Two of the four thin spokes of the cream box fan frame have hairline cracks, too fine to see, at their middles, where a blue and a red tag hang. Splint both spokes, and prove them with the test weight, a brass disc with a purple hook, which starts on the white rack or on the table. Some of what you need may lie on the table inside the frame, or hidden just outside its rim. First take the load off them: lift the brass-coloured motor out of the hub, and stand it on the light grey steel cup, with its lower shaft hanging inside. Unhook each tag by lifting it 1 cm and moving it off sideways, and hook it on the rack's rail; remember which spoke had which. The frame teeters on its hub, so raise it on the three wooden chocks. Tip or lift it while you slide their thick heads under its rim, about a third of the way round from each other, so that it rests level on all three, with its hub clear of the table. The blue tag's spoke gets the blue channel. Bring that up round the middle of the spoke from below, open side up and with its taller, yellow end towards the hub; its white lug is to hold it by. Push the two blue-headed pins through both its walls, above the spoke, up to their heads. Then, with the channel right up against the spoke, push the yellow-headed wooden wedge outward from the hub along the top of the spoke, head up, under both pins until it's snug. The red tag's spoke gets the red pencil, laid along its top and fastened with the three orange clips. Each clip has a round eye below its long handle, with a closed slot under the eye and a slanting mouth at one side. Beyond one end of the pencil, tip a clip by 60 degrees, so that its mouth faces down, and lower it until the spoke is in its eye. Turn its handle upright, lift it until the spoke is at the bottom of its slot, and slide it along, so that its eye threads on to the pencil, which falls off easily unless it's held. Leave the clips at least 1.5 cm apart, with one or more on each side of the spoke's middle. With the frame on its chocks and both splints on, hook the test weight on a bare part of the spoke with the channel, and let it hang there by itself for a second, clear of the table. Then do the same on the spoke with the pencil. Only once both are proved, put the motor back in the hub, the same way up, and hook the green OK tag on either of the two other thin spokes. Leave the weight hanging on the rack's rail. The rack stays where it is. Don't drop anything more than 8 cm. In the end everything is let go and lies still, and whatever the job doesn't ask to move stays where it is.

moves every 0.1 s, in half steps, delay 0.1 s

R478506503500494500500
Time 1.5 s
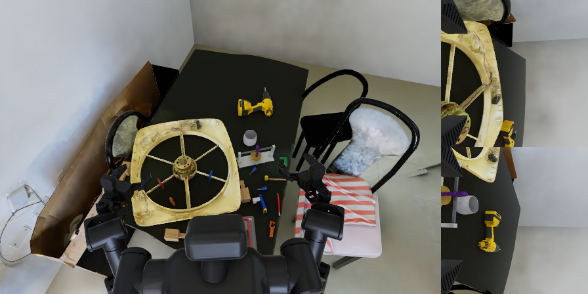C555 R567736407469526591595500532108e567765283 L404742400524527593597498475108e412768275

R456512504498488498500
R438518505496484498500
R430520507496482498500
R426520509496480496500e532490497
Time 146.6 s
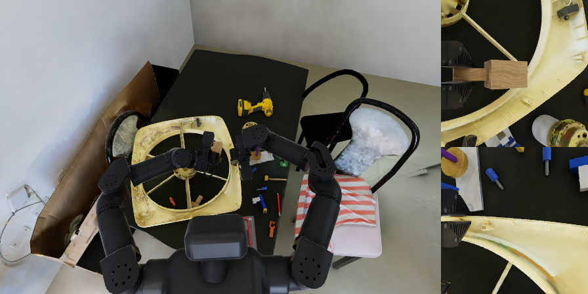C555 R512774418498595530401502486007e576690353 L484772423510587548598500479018e403702347

L504516500
L502512502
L502514502
L502516502
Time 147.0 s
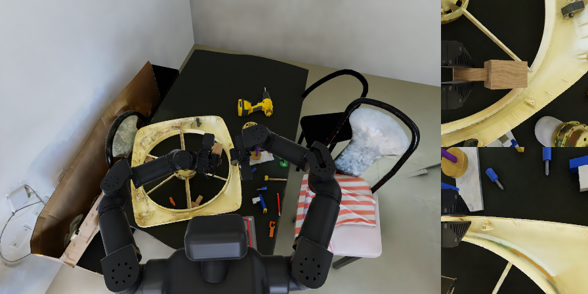C555 R512774418498595530401502486007e576690353 L485775423511587548598500479018e404705347

L502510500
hold
hold
hold
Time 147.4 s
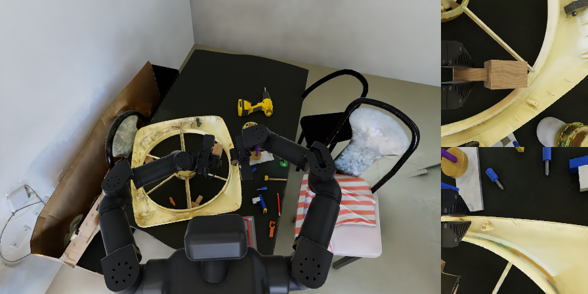C555 R512774418498595530401502486007e576690353 L485777423511587548598500479018e404706347

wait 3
L500506500
L500514500
L498532496
L496546496
L494550494
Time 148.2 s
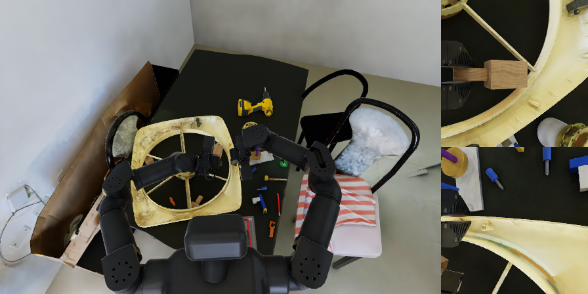C555 R512774418498595530401502486007e576690353 L485782423511587549598500479018e404708347

L496544496
L498532496
L498526500
L500522504
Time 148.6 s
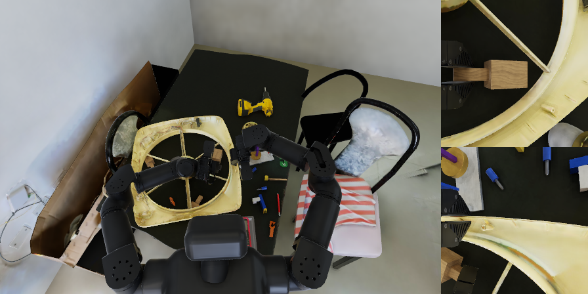C555 R512774418498595530401502486007e576690353 L484788422511587548598500479018e405711347

L500518504
L500510502
L500510504
L500514504
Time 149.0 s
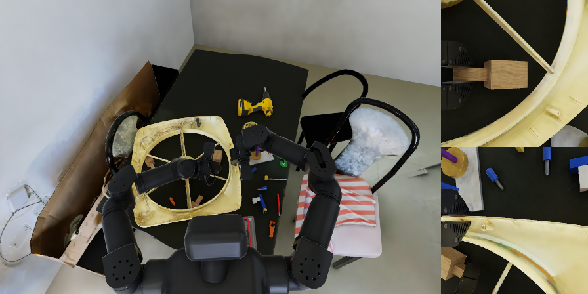C555 R512774418498595530401502486007e576690353 L484791423511587548598500479018e406712347

L500516504
L500516504
L500508502
hold
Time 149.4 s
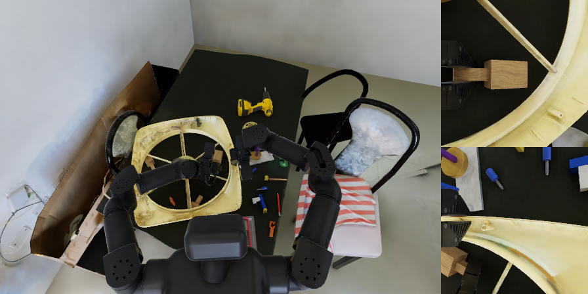C555 R512774418498595530401502486007e576690353 L485794424511587548598500479018e407713347

hold
hold
L500502504
L500502506
L502502510
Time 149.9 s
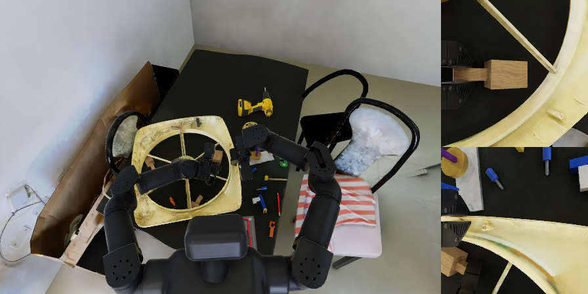C555 R512774418498595530401502486007e576690353 L485794424511587548598500479018e407713347

L503504512
L502502510
L501500512
L501500514
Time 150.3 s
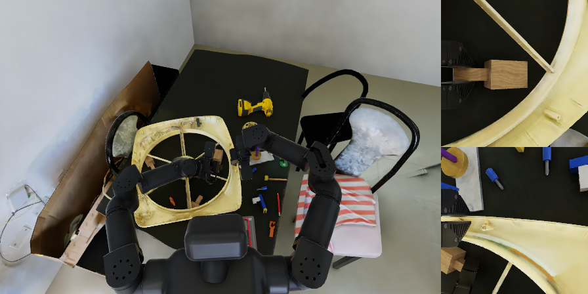C555 R512774418498595530401502486007e576690353 L485794427511587548598499479018e409713348

L502500510
L502500510
L501500514
L501500512
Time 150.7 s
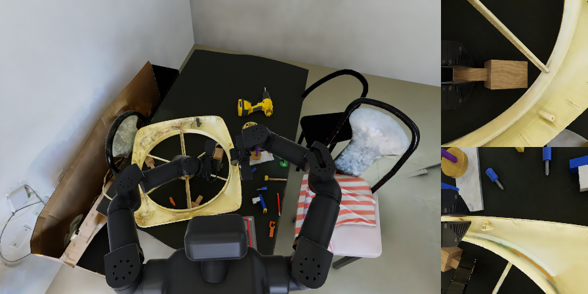C555 R512774418498595530401502486007e576690353 L486794429511587548598499479018e411713348

L499500512
L501500512
L502500510
L501500512
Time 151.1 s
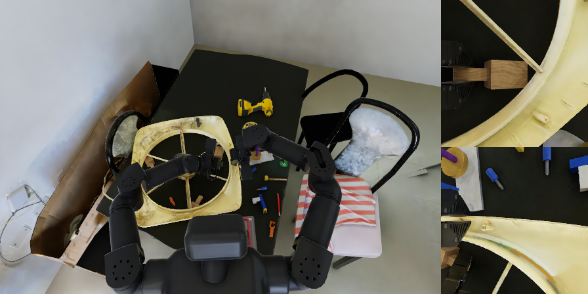C555 R512774418498595530401502486007e576690353 L486794431511587548598499479018e413712349

L501500514
L502500510
L502500510
L501500514
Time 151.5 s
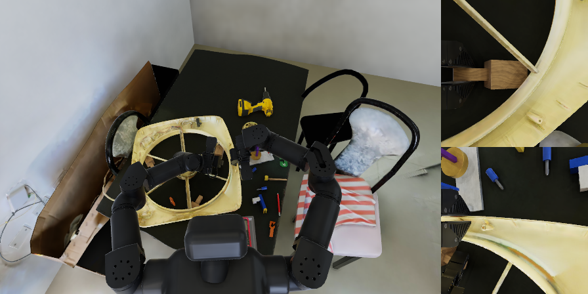C555 R512774418498595530401502486007e576690353 L487794433511587548598499479018e415712350

L499500512
L499500512e508508500
L501500512e510508500
L506500508
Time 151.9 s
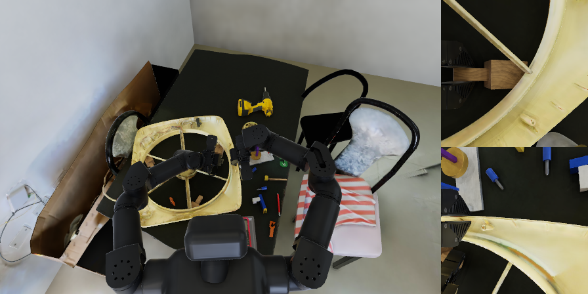C555 R512774418498595530401502486007e576690353 L487794436510587548598500479018e418712350

L504500510
L503500514
L502502510
L500500504
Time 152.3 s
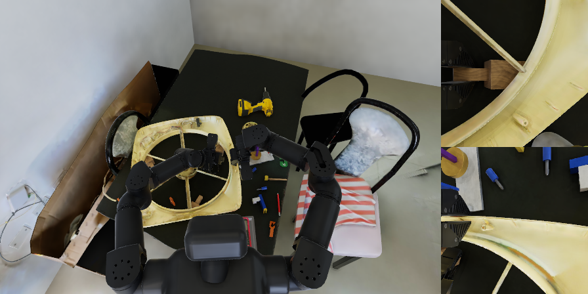C555 R512774418498595530401502486007e576690353 L488794438511587548598499479018e420712350

hold
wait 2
R500502502 L498500500502500500514
R500504502 L500500500502500500508
R500504500 L498502500500500500506
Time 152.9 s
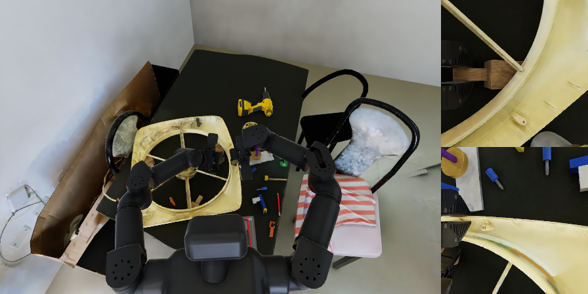C555 R512774418498596530401502486007e576690353 L488794439511586549598500479024e420712350

R500506500498500502494
R500506502 L496492494
R500506502 L497480486
R500504500 L497474486
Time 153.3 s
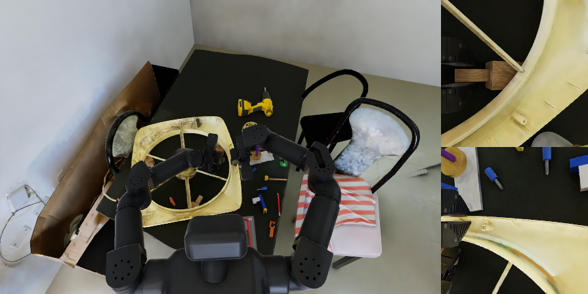C555 R512775418497596529401501486007e576690353 L487793437511587549598500479025e419712350

L498474490
R500504500 L500480490
L498484492
L498486492
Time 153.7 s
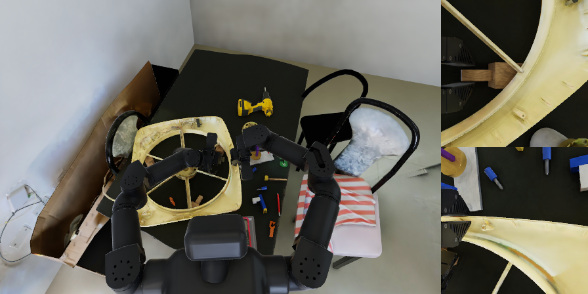C555 R512775418497596529401501486007e576690353 L487789435511587549598500479025e415711350

L498484494
R500502502498500502494 L498484494
R500502500 L498486494
L498494496
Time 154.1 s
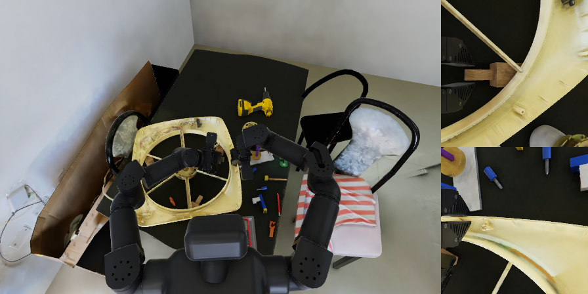C555 R512775419496596528401501486007e576691353 L487786434511587549598500479025e414710350

hold
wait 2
R500504500
R500508500498500502494
R500506500
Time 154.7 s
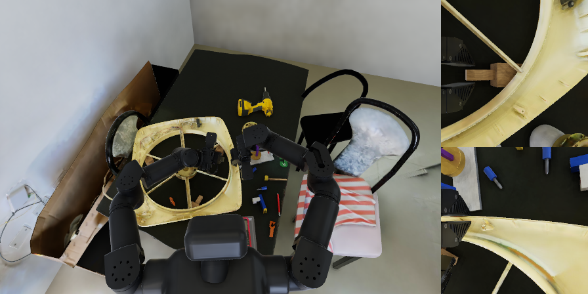C555 R512776419496596528401500486007e575691353 L487786433511587549598500479025e413710350

R500504500
R500504500
R500504500
R500504500
R500504500
R500504500
R500504500
R500504500500500500530 L498490490498498492509
R500504500500500500530 L497482480497496486509
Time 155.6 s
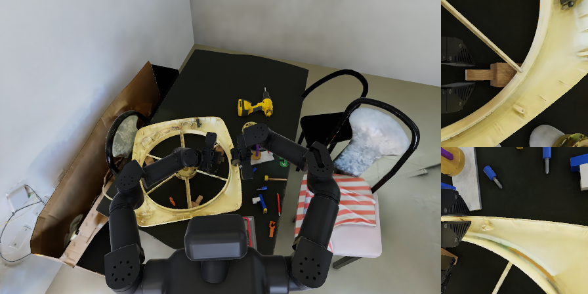C555 R512776419496596527401500486010e575691353 L487785433513587548598497479027e410710349

R500502500500500500525 L493472468493492476507
R500500500500500500510 L496464454490490466500
R500488496 L492462454490488464500
R500476494 L496462452492490464500
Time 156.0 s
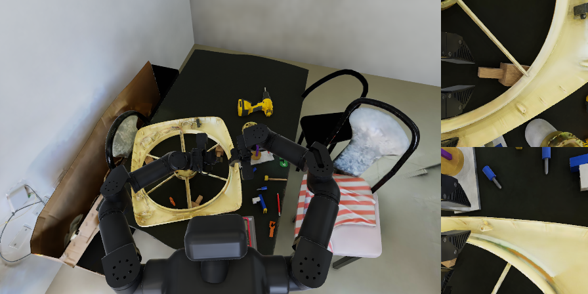C555 R512776418496596527401500486034e576690353 L484778425527585544596475488033e398712343

R505452484 L500464452492490464500
R511436476498500500500 L496466454490490466500
R507452486 L499478470495494480500
R515470475496498500500 L497482478497496484500e475520473
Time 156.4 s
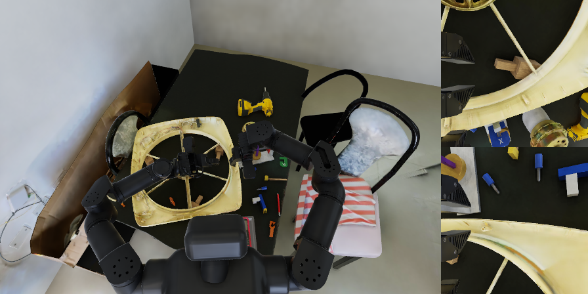C555 R513768415496597526401500486034e579687352 L484772418542580542589456496033e388715336

R530476451492498500500 L501478470493494478500e471522467
R536474450492498500500 L493478472493492476500
R538482446490496498500 L497476470495494476500
R539490442490496498500 L497476468493492476500
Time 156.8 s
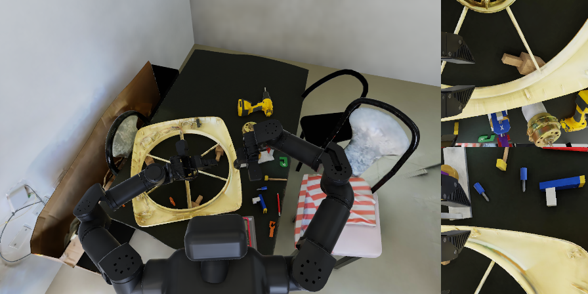C555 R519763406497598520401500484034e586685348 L483767412552575541582442502033e382718329

R539496442490498498500 L497478470493492478500
R539498440490498498500 L497476470493494476500
R541500438490498500500 L495476470493494476500
R541500440490498500500 L493478472493492478500
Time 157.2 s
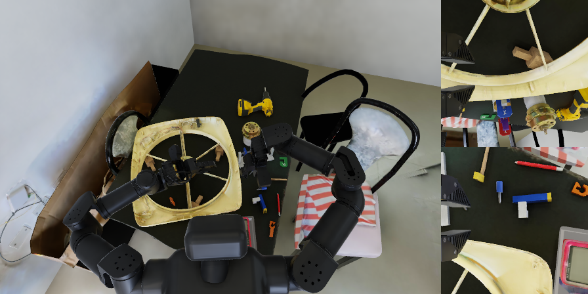C555 R528762392498599512402500482034e594684342 L482761406564566541568428510033e375719321

R539506442488498497500 L497478470493492476500
R537512440488496497500 L497476468493492476500
R539516442488496497500 L495478468493492478500
R536528446488498497500 L497476468495494476500
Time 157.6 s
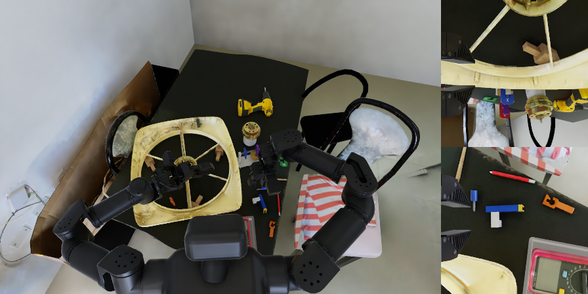C555 R534764381499600505402500480034e600685338 L481757400571557542556419517033e370718314

R532540449488498497500 L495476468493494476500
R530546449488498497500 L493480470493492478500
R524554461488498499500 L495478472493492478500e484502463
R517564469490498500500 L497478468493492476500e484500463
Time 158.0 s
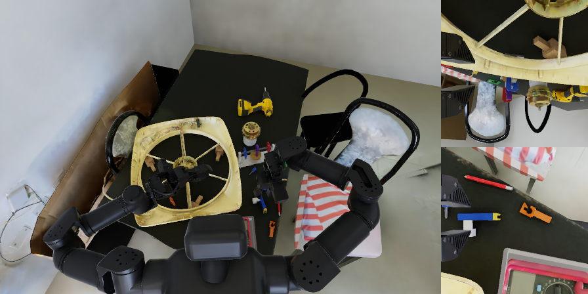C555 R541773371501600496402500478034e604688334 L480751394578545543537411524033e365717306

R515566475490498498500 L495476470493492476500
R509538482492498498500 L494474462491492474500
R502512494 L494466458491490468500
L494468456491490468500
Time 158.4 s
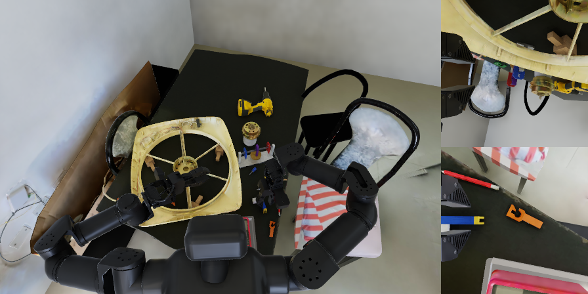C555 R543781368502600491403500477034e604692334 L479744387583529547515406531033e362714298

L494474462491492474500
L495480470493494480500
L497484476495494484500
L497488480495496486500
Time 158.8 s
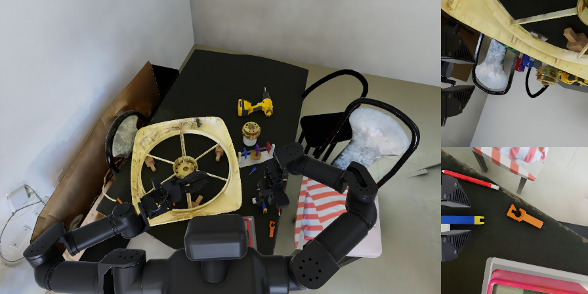C555 R543781368502600491403500477034e603692335 L478738381584518551498407536033e359710292

L497490482496498490500
L497492486496498492500
L499492486496498492500
L501492486498498492500
